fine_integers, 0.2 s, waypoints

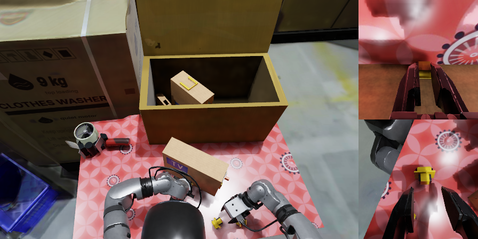R 149 -167 51, -31 54 -78, 87 49 -1, 40. L 266 -26 19, 34 -19 -92, 48 88 -1, 16. Camera 3 0 899, 55 1 -83, 0 -100 0
14861,-16670,5072,-12693,-21719,-4408,3977,26553,-2608,1929,6720,26623,-1491,1581

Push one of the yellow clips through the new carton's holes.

14860,-16672,5072,-12694,-21714,-4396,3902,26561,-2608,1933,6741,26621,-1492,0
